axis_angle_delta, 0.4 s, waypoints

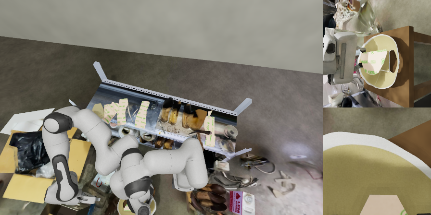R -298 63 214, -7 7 -100, -89 45 9, 54. L -245 371 387, -5 -77 -64, 3 64 -77, 59. Camera -127 -27 1527, 46 3 -89, 9 -100 2

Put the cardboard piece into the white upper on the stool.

right position: -0.4 0.0 -1.2; rotation: -0.46 0.89 -0.07 1.6; gripper: 5.2
left position: 0.0 0.0 0.0; rotation: 0.19 -0.97 -0.14 0.1; gripper: 6.0
